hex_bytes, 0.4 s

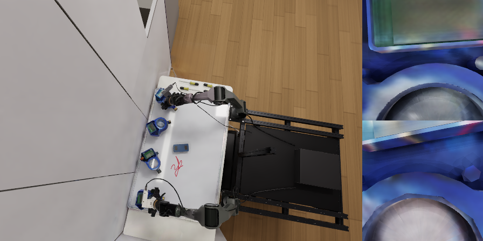R -101 1203 450, -33 89 32, 72 2 69, 86. L -197 1201 -220, -46 88 5, 11 0 99, 86. Camera 1288, 0 97 24, 100 0 0

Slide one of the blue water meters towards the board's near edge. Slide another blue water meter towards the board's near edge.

6F28DD78287680F7178B56458FE7227E07E78078D5
